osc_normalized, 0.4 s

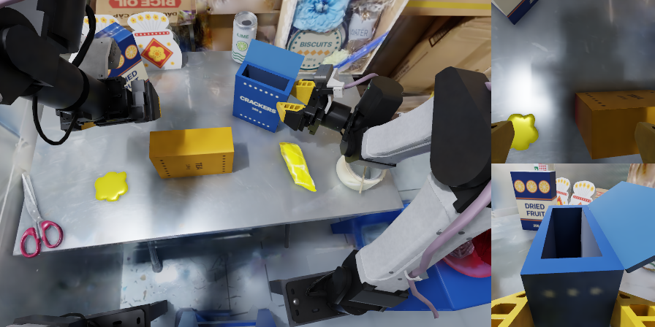R 396 -193 110, 58 81 -8, 81 -58 0, 46. L 344 125 168, 35 -18 -92, -6 -98 17, 85. Camera 59 -8 551, 40 -15 -91, -16 -98 9

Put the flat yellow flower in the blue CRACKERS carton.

[0.002, -0.001, 0.000, 0.000, 0.000, 0.000, 0.22, -0.126, 0.220, -0.186, 0.067, 0.285, 0.101, -0.84]
